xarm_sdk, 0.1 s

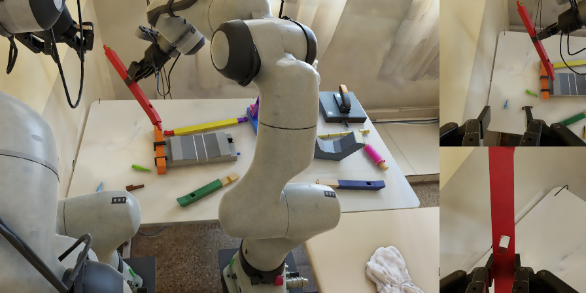R 615 152 241, -7 71 -70, 70 -47 -54, 26. L 312 223 530, 42 4 -90, 9 -100 0, 48. Camera -317 -1 922, 66 -13 -74, -12 -99 7
right.set_servo_cartesian([615.1, 152.1, 240.9, -142.4, -27.7, 36.6])
right.set_gripper_position(255)
left.set_servo_cartesian([312.2, 222.7, 530.4, -180.0, -25.2, 5.1])
left.set_gripper_position(460)

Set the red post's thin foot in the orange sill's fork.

right.set_servo_cartesian([610.8, 142.6, 243.2, -133.9, -20.9, 24.1])
right.set_gripper_position(0)
left.set_servo_cartesian([312.2, 222.7, 530.5, -179.9, -25.2, 5.1])
left.set_gripper_position(462)
